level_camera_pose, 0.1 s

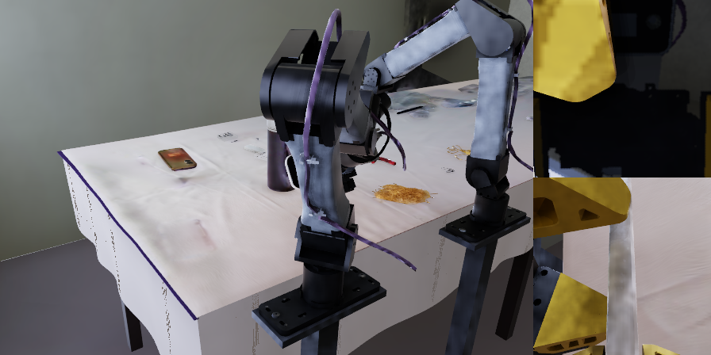R 154 308 908, -62 49 -61, -38 50 78, 10. L 119 321 872, -22 47 85, 32 86 -40, 92. Camera 448, 0 38 93, 100 0 0
R538577477438549439462550578010 L530580468478547585532586460092

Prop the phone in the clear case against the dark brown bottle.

R539577477439549438463552577000 L531579462477550583531585457093
